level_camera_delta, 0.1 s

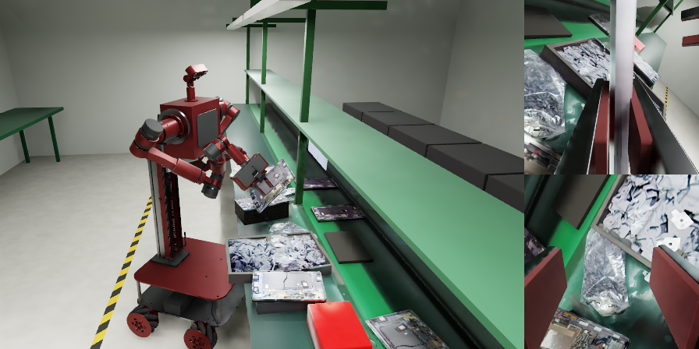R 20 632 1539, 64 77 -2, -61 49 -62, 47. L 1 692 1799, 40 21 -89, -67 -60 -44, 8. Camera 911, 0 34 94, 100 0 0

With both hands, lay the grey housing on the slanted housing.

R490511499504497497500 L495502508496499505492
